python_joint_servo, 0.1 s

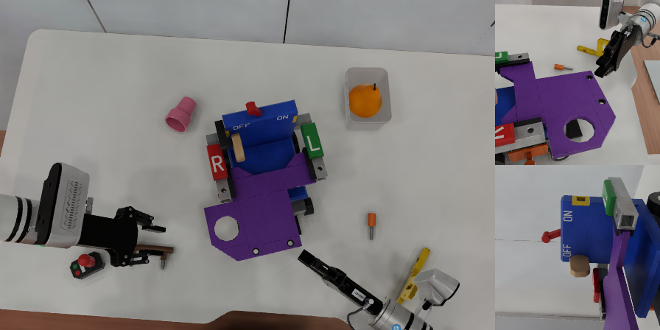R joints -11 110 -122 -46 -27 -73 113, 247 -80 121, 58 82 -2, 3 -5 -100, 21. L joints -14 -89 86 85 89 95 -99, 265 168 177, -2 -71 -71, -100 3 0, 32. Camera 160 18 920, 30 1 -95, 2 -100 0
right.servo_j([-0.186, 1.919, -2.123, -0.800, -0.464, -1.277, 1.964])
right.gripper.move(0.021)
left.servo_j([-0.249, -1.557, 1.496, 1.485, 1.555, 1.664, -1.734])
left.gripper.move(0.032)

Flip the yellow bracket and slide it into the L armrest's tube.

right.servo_j([-0.280, 1.727, -2.115, -1.094, -0.571, -1.110, 1.890])
right.gripper.move(0.022)
